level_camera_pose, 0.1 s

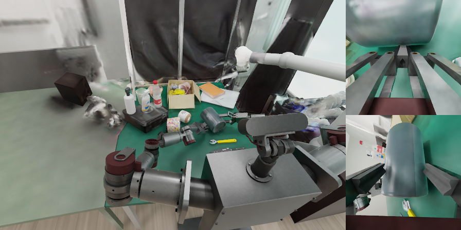R 362 920 918, -89 34 30, 40 89 20, 81. L 256 968 866, 55 61 57, 52 28 -81, 0. Camera 1004, -1 69 72, 100 1 0
R591730480411534530540589520081 L564742466555561557552528419000

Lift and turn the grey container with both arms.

R590730479411534530540589520082 L565741467556560557552529419000
